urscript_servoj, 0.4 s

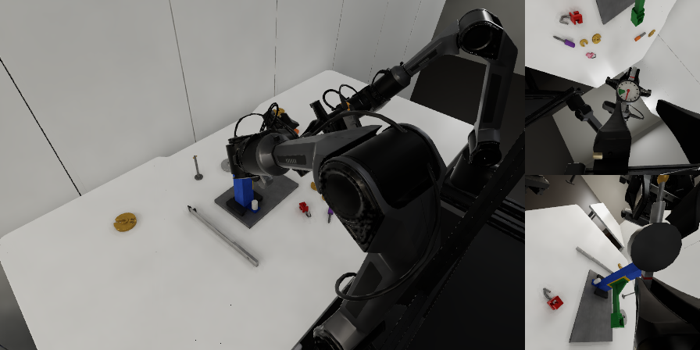R joints 24 106 -49 -64 -57 -21, 322 6 207, 27 94 -21, 63 0 78, 10. L joints -10 89 -50 -78 61 -27, 287 66 266, 13 -88 -45, 85 -13 51, 60. Camera -30 517 686, 50 -52 -69, -72 -69 0
servoj([0.4204, 1.8527, -0.8484, -1.1152, -0.9880, -0.3582]) # right
rq_move(230) # right
servoj([-0.1760, 1.5508, -0.8677, -1.3660, 1.0731, -0.4745]) # left
rq_move(103) # left

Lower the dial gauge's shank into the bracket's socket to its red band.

servoj([0.4196, 1.8508, -0.8547, -1.1150, -0.9894, -0.3527]) # right
rq_move(255) # right
servoj([-0.1951, 1.5675, -0.8557, -1.3813, 1.0588, -0.4620]) # left
rq_move(101) # left
